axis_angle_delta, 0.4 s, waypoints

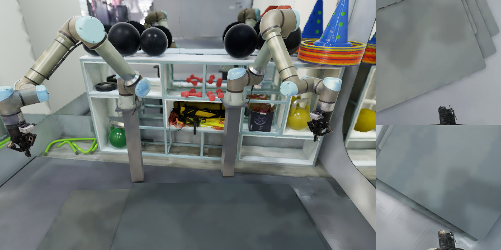R -506 -676 -262, 0 0 -100, 90 45 0, 0. L -528 769 -261, -1 -1 -100, -90 44 0, 0. Camera -1486 89 349, 89 -8 -45, -9 -100 0

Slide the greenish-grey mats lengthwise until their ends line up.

right position: -0.1 -9.0 -14.1; rotation: 0.00 -0.02 -1.00 17.1
left position: -0.7 7.9 -14.1; rotation: 0.01 0.00 1.00 17.7
